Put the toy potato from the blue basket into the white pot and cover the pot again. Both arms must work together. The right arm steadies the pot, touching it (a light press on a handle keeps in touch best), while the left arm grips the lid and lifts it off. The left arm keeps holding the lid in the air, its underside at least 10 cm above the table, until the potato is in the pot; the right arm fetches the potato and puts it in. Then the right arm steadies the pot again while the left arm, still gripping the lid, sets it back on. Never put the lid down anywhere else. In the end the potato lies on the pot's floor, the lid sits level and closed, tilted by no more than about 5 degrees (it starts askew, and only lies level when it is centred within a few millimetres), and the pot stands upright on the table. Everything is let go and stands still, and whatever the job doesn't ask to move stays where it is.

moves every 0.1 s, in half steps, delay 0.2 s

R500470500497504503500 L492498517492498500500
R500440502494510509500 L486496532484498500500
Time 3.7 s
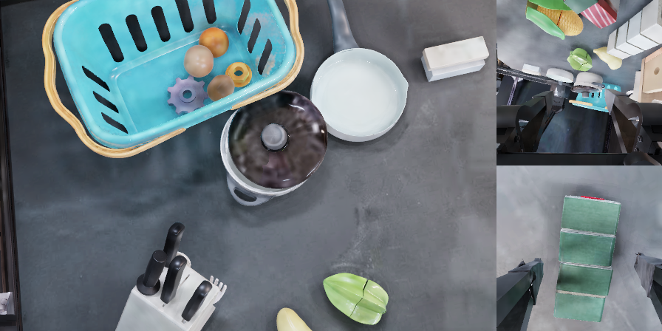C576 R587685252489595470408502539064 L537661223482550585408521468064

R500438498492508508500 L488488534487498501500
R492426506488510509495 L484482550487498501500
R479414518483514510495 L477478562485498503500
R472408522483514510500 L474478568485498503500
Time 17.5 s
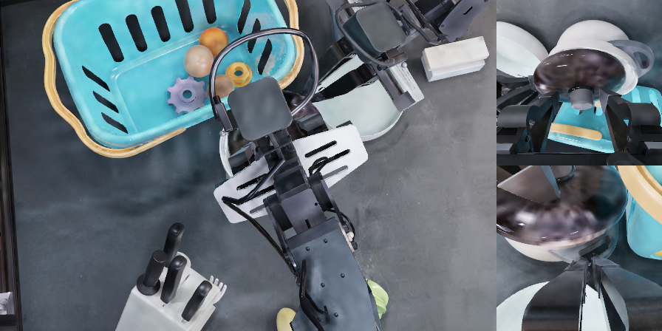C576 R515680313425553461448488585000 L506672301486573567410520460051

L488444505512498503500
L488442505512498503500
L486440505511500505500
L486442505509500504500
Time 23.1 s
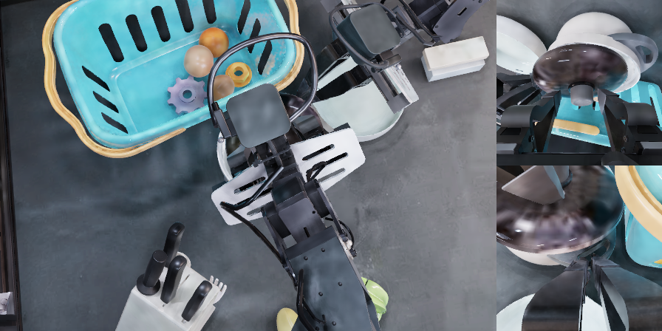C576 R513679313425553461448488584000 L505671302484569571410520461046

L491436504512500503500
L491436504512498503500
L491438504511498505500
L489438504511498505500
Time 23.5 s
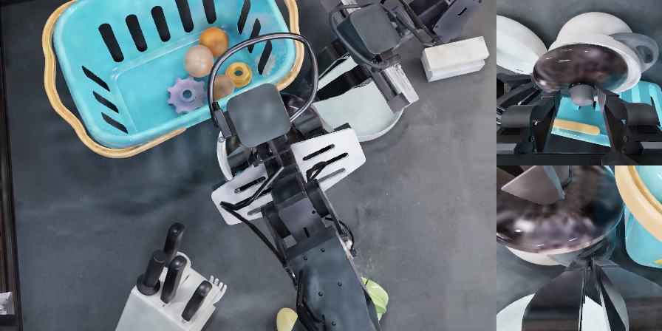C576 R513679313425553461448488584000 L505671302485569571410520461046

L489436504511498505500
L489434504511498505500
L489436504511498505500
R502494500 L489436504511500505500
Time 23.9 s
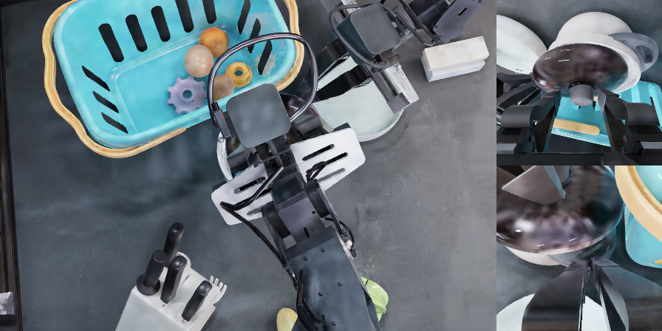C576 R513679313425553461448488584000 L505671302484569571410520461046

R502488500 L489434502512498503500
R502486500 L488434499511498505500
R502488499 L486434499511498505500
R501492496 L486434499511498505500
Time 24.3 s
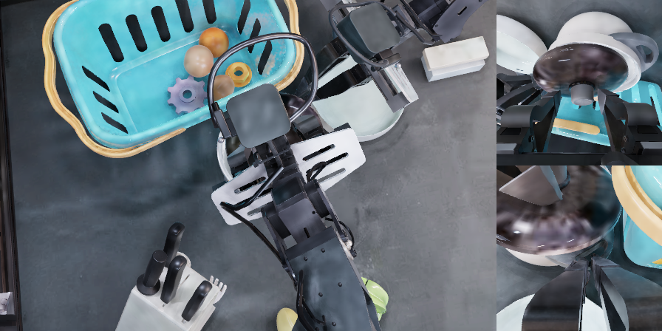C576 R513678313424553462448488585000 L505671302485569571410520461046

R499494496 L485432503511498505500
R497496493 L485436503511498505500
R497498493 L489436504511500505500
R497500493 L489438504511498505500
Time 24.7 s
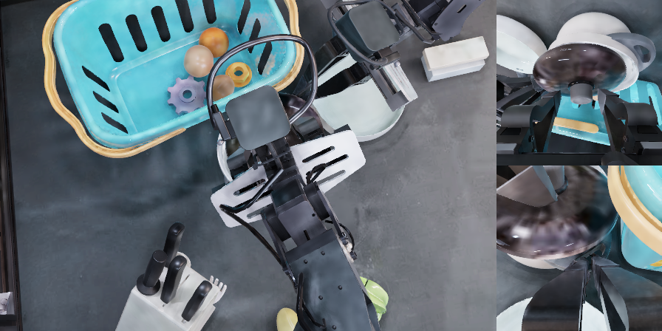C576 R513678313424553462449488585000 L505671301484569571410520461046

R501504496 L487436503511498505500
R503506497 L487436503511498505500
R502506499 L487436503511498505500
R500506500 L489438504510498502500
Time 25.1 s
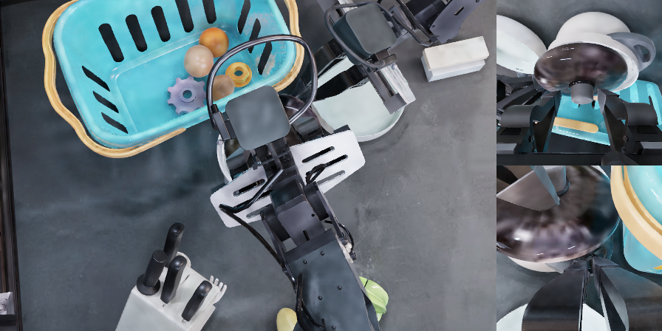C576 R512678312425553462448488585000 L505671301484569571410520461046

R502506500 L489438504509498504500
R502506499 L487436503511498505500
R500504500 L486436505511498505500
R502504500 L488436505511498505500
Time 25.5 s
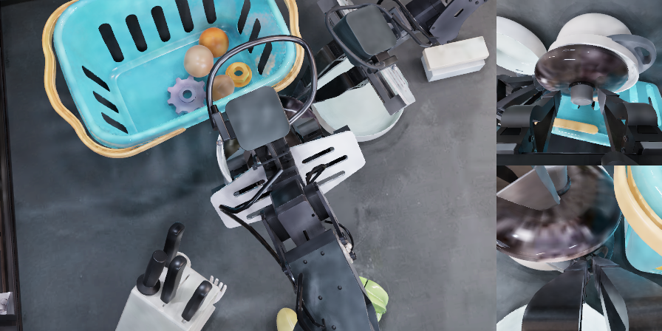C576 R512678312425553461448488585000 L505671301485569571410520461046

R502504499 L488434505511498505500
R502504499 L488436505511500505500
R502504500 L488434505512500503500
L488434505514498503500
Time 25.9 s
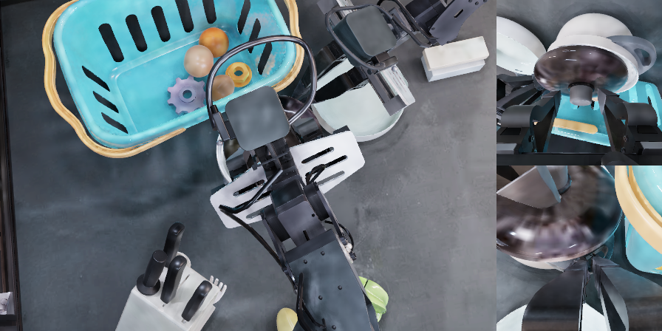C576 R512679312424553461448488585000 L504671301484569571410520461046

R501504502 L488436505511498505500
R501504502 L486436505511498505500
L488434505511498505500
R502504500 L488436505511498505500
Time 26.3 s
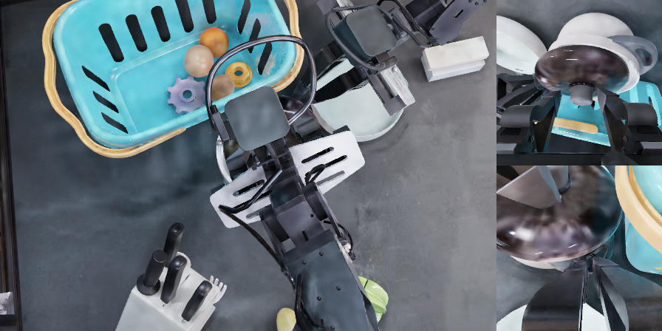C576 R512679312424553461448488585000 L505671301485569571410520461046

L488436505511500505500
R502504500 L488434505511500505500
L488436505511498505500
L486434505511498505500
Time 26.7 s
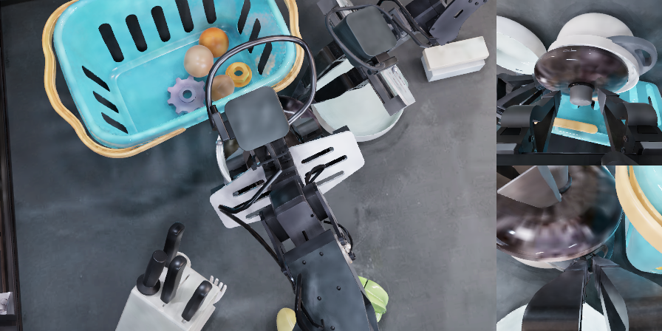C576 R512679312425553461448488585000 L505671301485569571410520461046

L488436505511498505500
L488436505511498505500
L488436505511498505500
L488434505511498505500
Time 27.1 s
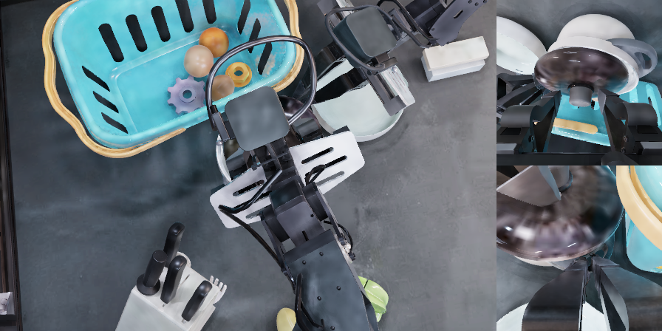C576 R512679312425553461448488584000 L504671301485569571410520461046

L488434505511498505500
L490434508514500503500
L490432508513500505500
L490434506511498505500
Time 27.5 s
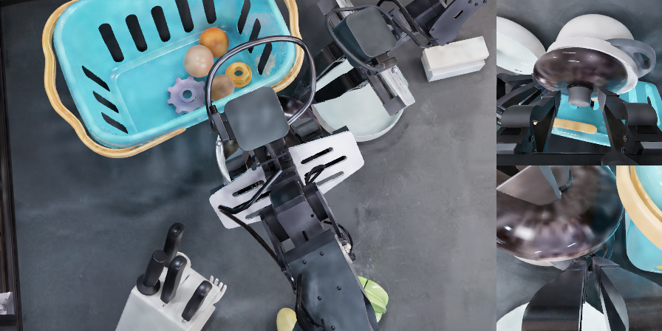C576 R512679312425553461448488584000 L504671301484569571410520461046

L488436505511498505500
L490436506511498505500
L490436506512498503500
L488436505511498505500
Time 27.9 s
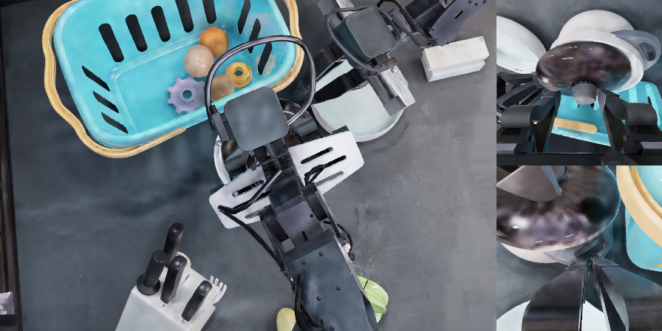C576 R512679312425553462448488585000 L504671301484569571410520461046

L490436506511500505500
R499498498 L489434504511500505500
L487434501511500505500
R497498497 L486436499511498505500
R497498497 L482436496511498505500
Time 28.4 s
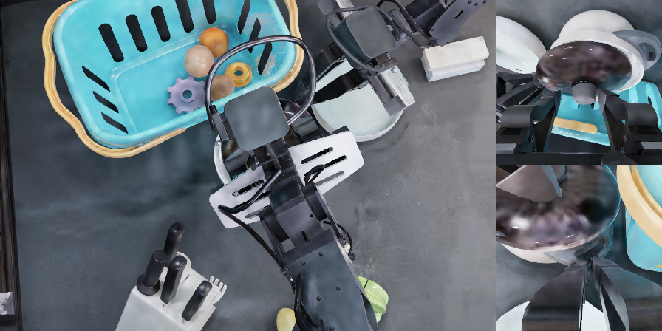C576 R512679312425553461448488584000 L504671301485569571410520461046

R497500497 L486438499511498505500
R497502497 L486438499511498505500
R498504500 L487436501511498505500
R498504500 L487434503511500505500
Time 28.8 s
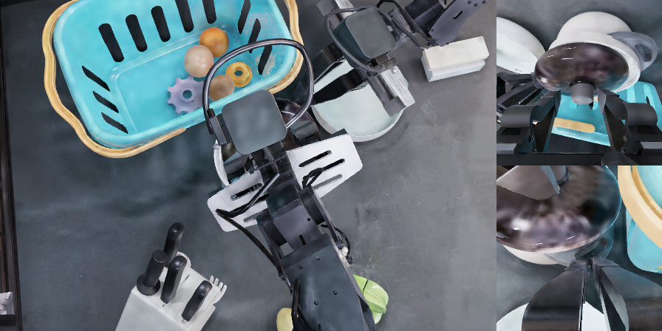C576 R512679312425553461448488584000 L504671300485569571410520461046

R496504499 L485438503511500505500
L487438503511498505500
L489438504511498505500
L489438504511498505500
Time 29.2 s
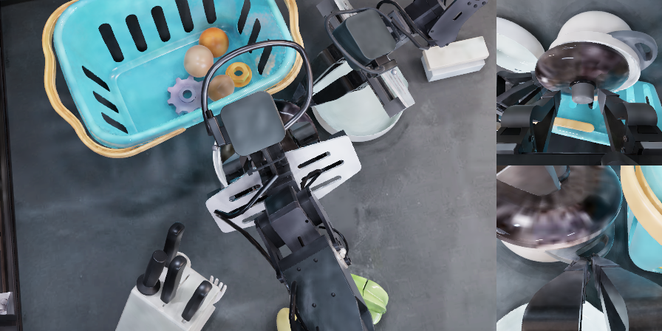C576 R512680312425553461447487584000 L504671300485569571410520461046

L489438504511498505500
L489438504511498505500
L489438504511498505500
L491436504511500505500
L491438504511500505500
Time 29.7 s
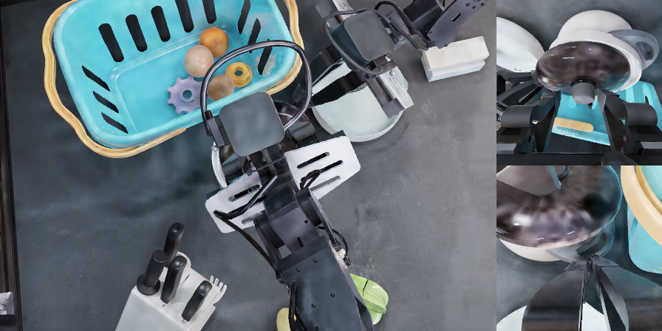C576 R512680311425553461448488584000 L503671300485569571410520461046

L489438504511498505500
L489438504509498504500
L489438504509498504500
L491438504511498505500
L491436504511498505500
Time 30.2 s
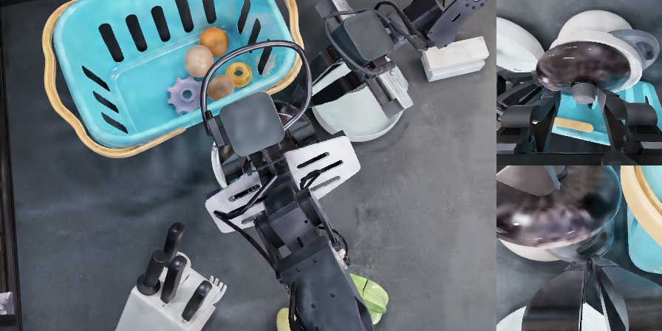C576 R512680311425553461448488584000 L503671300485569571410520461046

L490436506511500505500
L491436504511500505500
L491438504511500505500
L489436504511498505500
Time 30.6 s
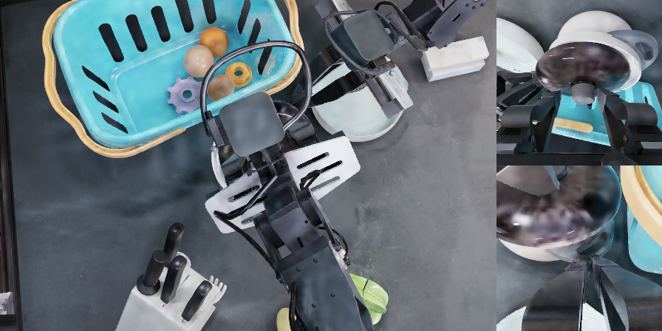C576 R512680311425553461448488584000 L503671300485569571410520461046

L489438504511498505500
L489438504511498505500
L489438504511498505500
L491440504511498505500
L489436504511498505500
L491436504511498505500
L491438504511500505500
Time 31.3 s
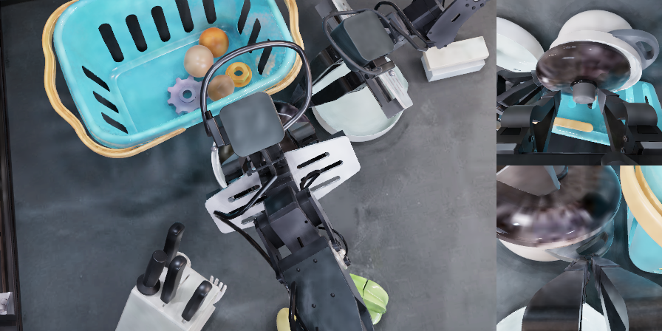C576 R512680311425553461448488584000 L503671300484569571410520461046

L491438504511500505500
L491440504510498502500
L487436503511498505500
L489436504511498505500
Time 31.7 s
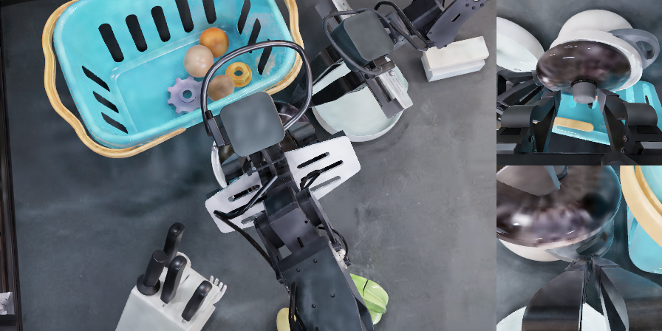C576 R512680311425553461448488584000 L503671300485569571410520461046

R499492504497502503500 L487438501511498505500
R499484506494502509500 L485436501511498505500
R496482507493502513500 L484438498511498505500
R499484506492500515500 L482440498511498505500
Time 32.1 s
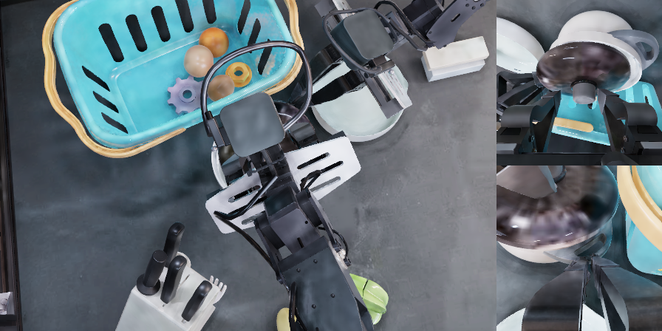C576 R511679312424552462449488585000 L503671299485569571410520461046

R495492505495500513500 L482440498511498505500
R491496504495500511500 L484436500511498505500
R492498500496500507500 L485436501511500505500
R495500497 L487436501511500505500
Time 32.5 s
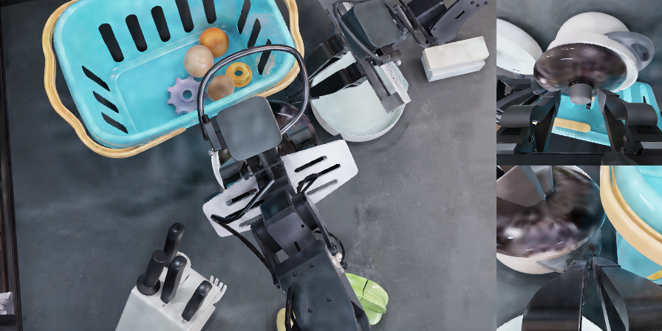C576 R510677313419544461451487586000 L503671299485569571410520461046

R495502495 L489438502509498504500
R496502493 L489438502509498504500
R496504493 L489438504511498505500
R495502495 L489436504511500505500
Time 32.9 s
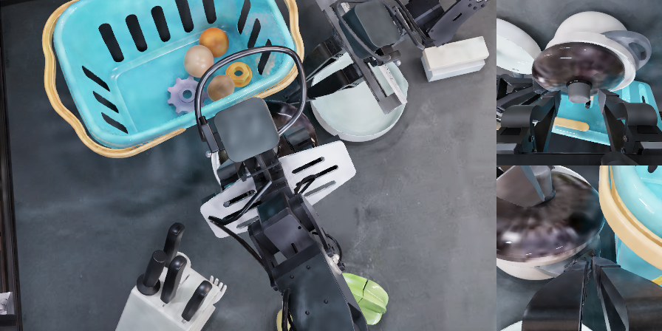C576 R509677312418542460451487586000 L502671298485569571410520461046

R499502496 L489436504511500505500
R501502496 L489436504511498505500
L487436503511498505500
L489438504511498505500
